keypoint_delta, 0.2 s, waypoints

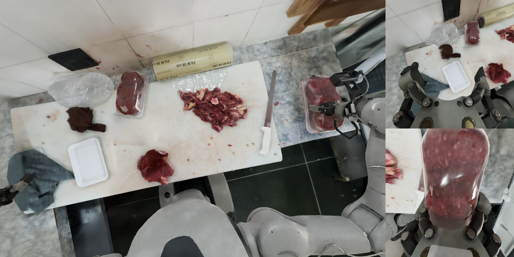R 505 610 135, -7 94 33, 98 1 19, 94. L -531 470 -85, 10 55 83, 99 2 -13, 121. Camera 782, 0 100 7, 100 0 0

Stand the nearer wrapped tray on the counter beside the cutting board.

R531501503543500515469500488
